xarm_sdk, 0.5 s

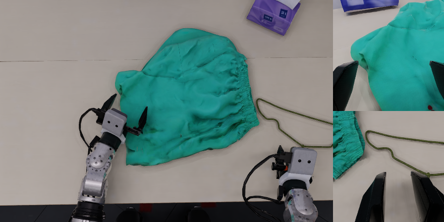R 334 -254 66, 85 -1 -53, 0 -100 2, 29. L 402 148 49, 95 -24 -20, -26 -96 -6, 83. Camera 142 15 856, 30 4 -95, 14 -99 0
right.set_servo_cartesian([334.0, -254.2, 66.2, 177.7, -57.8, 1.8])
right.set_gripper_position(295)
left.set_servo_cartesian([401.8, 148.0, 49.5, -161.7, -78.1, -33.1])
left.set_gripper_position(850)

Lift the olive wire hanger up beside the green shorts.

right.set_servo_cartesian([322.0, -285.3, 62.6, 179.4, -50.7, -7.4])
right.set_gripper_position(291)
